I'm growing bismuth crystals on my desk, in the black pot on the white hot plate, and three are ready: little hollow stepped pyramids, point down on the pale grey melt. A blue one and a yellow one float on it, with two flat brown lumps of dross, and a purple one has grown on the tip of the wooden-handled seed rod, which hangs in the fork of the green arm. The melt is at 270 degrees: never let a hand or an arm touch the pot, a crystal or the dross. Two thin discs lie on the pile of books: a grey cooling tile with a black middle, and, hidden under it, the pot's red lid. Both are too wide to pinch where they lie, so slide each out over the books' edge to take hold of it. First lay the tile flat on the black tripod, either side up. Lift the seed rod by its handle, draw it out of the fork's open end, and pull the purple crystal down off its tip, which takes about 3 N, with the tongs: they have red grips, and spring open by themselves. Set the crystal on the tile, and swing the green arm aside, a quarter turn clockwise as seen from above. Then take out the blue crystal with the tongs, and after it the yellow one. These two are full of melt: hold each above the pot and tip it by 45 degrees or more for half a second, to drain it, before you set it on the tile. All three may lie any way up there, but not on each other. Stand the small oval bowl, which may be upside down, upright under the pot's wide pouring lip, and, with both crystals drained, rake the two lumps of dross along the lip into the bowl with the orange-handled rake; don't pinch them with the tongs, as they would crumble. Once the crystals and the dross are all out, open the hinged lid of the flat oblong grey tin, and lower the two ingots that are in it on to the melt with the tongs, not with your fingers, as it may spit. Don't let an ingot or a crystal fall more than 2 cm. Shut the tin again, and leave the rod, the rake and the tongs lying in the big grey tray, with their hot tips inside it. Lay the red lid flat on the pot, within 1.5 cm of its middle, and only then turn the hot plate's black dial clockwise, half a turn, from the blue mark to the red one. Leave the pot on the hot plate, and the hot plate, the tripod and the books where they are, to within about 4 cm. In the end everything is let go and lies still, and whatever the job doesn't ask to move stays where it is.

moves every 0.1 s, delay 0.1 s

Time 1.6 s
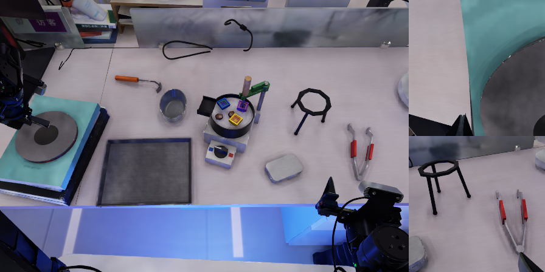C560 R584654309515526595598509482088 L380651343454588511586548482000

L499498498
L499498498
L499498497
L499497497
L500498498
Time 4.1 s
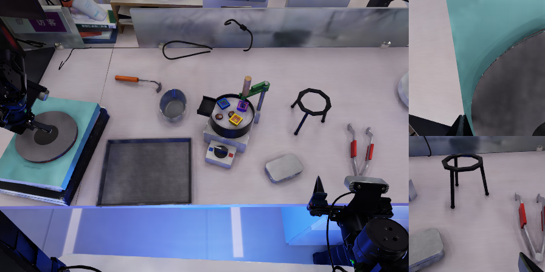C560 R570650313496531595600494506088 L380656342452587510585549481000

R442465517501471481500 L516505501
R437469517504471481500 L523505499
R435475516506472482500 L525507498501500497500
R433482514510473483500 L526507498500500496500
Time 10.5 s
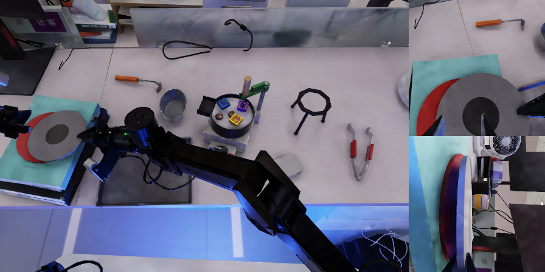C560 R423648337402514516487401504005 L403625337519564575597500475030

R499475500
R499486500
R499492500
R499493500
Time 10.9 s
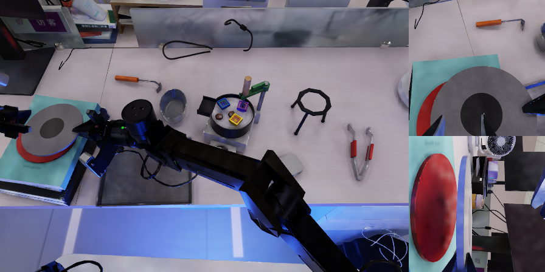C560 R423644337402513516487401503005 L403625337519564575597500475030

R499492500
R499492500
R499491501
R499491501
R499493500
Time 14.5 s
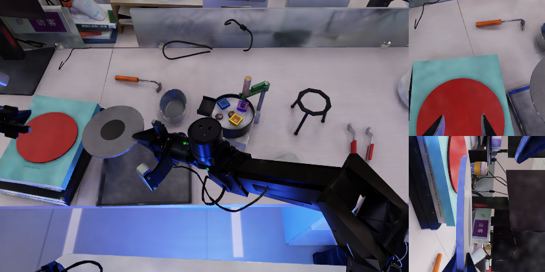C560 R469639330410517540486401509005 L403625337519564575597500475030

R562497497500511499496
R563497497500512499496
R562498496500511499496
R562499496500511498496
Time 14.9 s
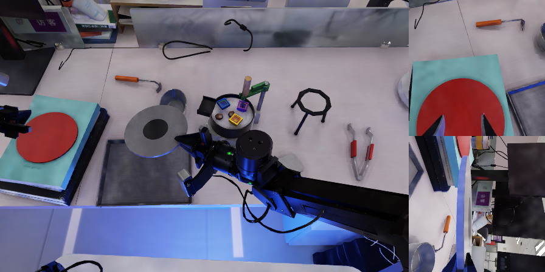C560 R493637327417517554486402511005 L403625337519564575597500475030

R562501496499511498496
R562503495498511497496
R563505496498511497496
R562506496498512497496
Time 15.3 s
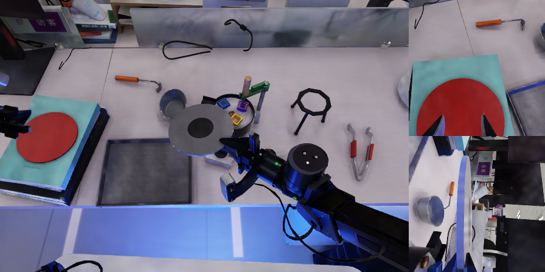C560 R518635325428518567487402513005 L403625337519564575597500475030

R562509499498514497496
R562510501498515498496
R562512504498518498496
R561513506499519499496
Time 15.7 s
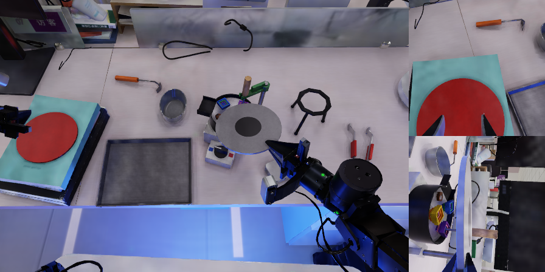C560 R540636325442518580489402515005 L403625337519564575597500475030

R561514512499521500496
R560515518500522500496
R553514526502519501496
R548512533503517501496
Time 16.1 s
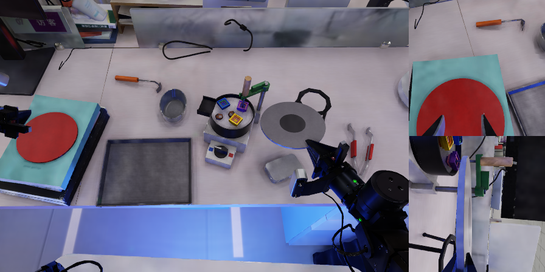C560 R563641331467519592494402518005 L403625337519564575597500475030

R537510541505513501496
R529508547506509501496
R521505545507506501496
R517506540506505501496
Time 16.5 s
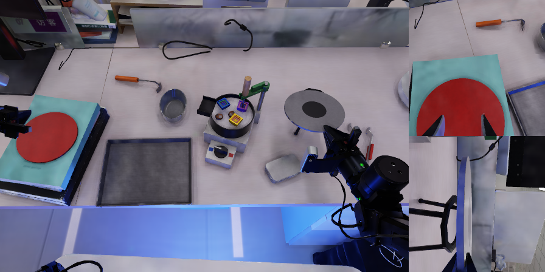C560 R576647346479515597498401515005 L403625337519564575597500475030

R509510529504503501496
R504514521502502501496
R501514512
R501512507
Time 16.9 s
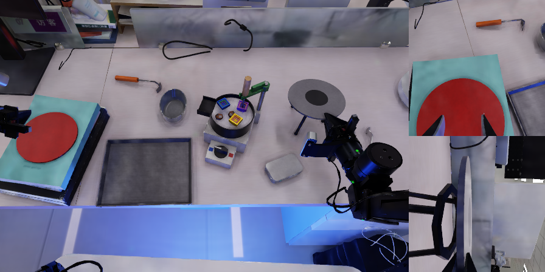C560 R578651355482512598499401512005 L403625337519564575597500475030

R500508503501500500521
R500506502501500500521
R500506501500500500540
R500509500498500500527
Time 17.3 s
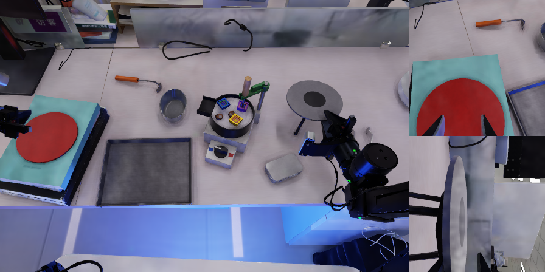C560 R578652356482510598499400509035 L403625337519564575597500475030

R500509500498500500515
R500509500
R500509500
R500509499
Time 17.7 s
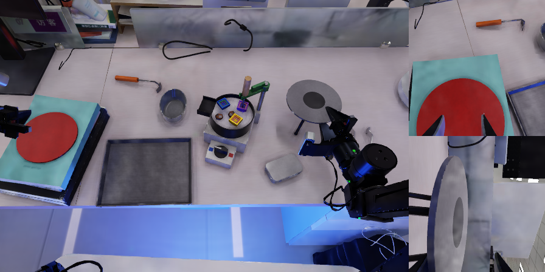C560 R578652356482509598499400509050 L403625337519564575597500475030

R500509499
R501509499
R500509499497501500500
R500509499497500500500
R500510499497500500500
R500510499497500500500
R501509499497501500500
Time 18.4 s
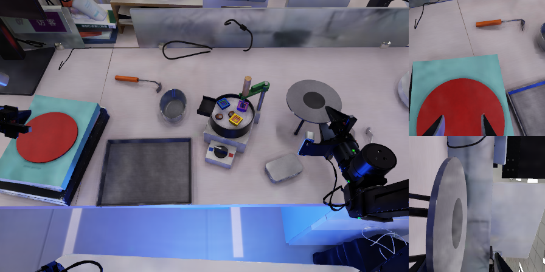C560 R578652356482509598498400509050 L403625337519564575597500475030

R500509499497500500500
R501510499497500500500
R500510499497500500500
R500509499497500500500
R501509499497500500500
R500509499497500500500
R501510499497501500500
R501510499497500500500
R500509499
R500509499
R500510499497500500500
R500510499497500500500
R500509499497500500500
R500509499
R500509499497500500500
R500510499497500500500
R503511489497500500500 L511501502502502499500
R506511478497500500500 L521502505503504498500
R514511475495505510500 L538502509505507496500
R520510478494510519500 L549502513507509495500
R527512487491516530505 L559503515508511494500
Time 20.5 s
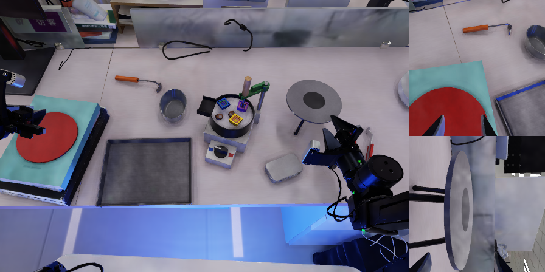C560 R583653347488510599514402512051 L419627340531558575593498464030

R531512495490520537505 L562503517509511494500
R532516498488522541507 L563503518509511493505
R531520497487522542505 L561502519510510493505
R530523496487522543508 L562502519510510493505
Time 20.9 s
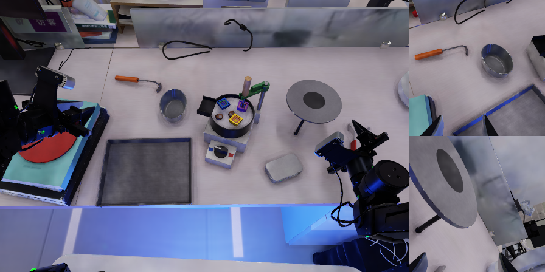C560 R593654346505516599555417510058 L442629344547548574586495449034

R529525495488521543506 L562502519510510494500
R527528495488521543507 L562502520510510494500
R525528495487521542505 L562501520510510493500
R523529495487521542506 L562501519510510493500
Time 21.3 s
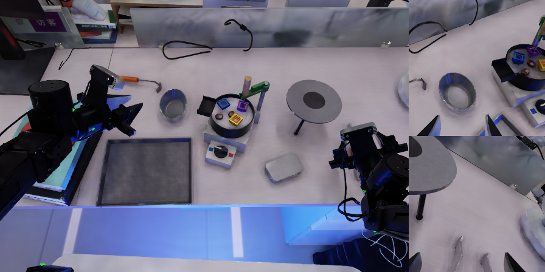C560 R603660345518531593590456497067 L467631350562536569576494435036

R522530495487522542500 L563501519510510493500
R517528495489518534500 L563500519510510493506
R512524494491513526500 L563497519511510493505
R505519495493507515500 L562496518511511493505
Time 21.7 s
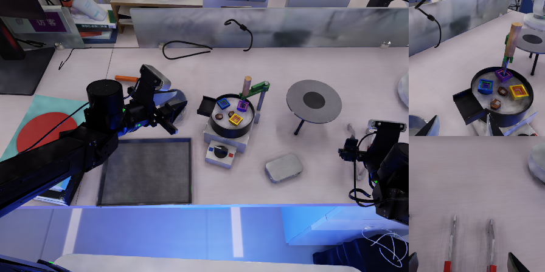C560 R611666344522548585597497476071 L496635356577523560562496422041

R501514496495503507500 L562498518511511492500
R499511497496500503500 L554498515509510493500
R499510498497500501500 L547497512508508494500
R499510498497500501500 L532495509506505495500
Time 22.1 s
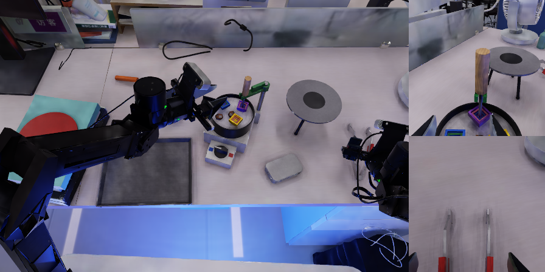C560 R611667344522550584597500475071 L515636360585512551552499414043

R499509498497500501500 L522496506504504497500
R499509498 L509496503502502498500
R500509498 L503497501
R500509497 L500498500
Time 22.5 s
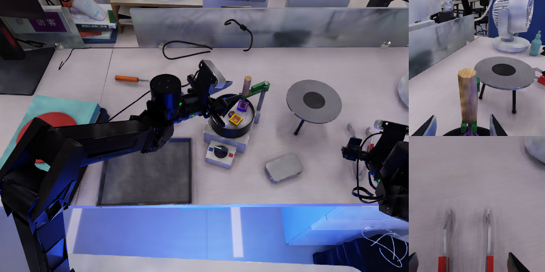C560 R611667344522550584597500475071 L520635361587509548548501412043

R499509498 L500498501
R499508498
R500509498
R500509498
R499509498
R499508498
R500508498
R500508498
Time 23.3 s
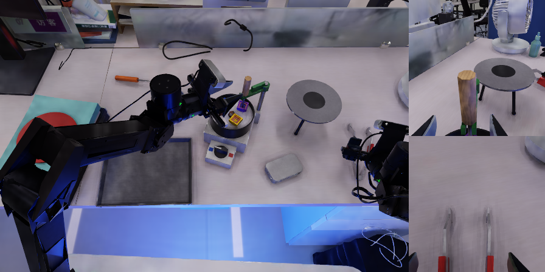C560 R611667344522550584597500475071 L520635362587508548548500412043

R499509498
R499508498
R500508498
R500508497
R499508498
R499508498
R499509498
R500509497
R500508497
R499508498
R499508498
R499508498
R500509497
R500508498
R499508498
R499507498
R500507498
R500507498
R500514498
R500521498
R500524497
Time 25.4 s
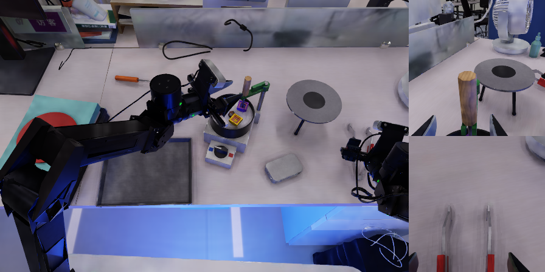C560 R611670344521551583597500475071 L520635362587508548548500412043

R500523498
R500520498499499500495
R501518498499499500495
R500512498
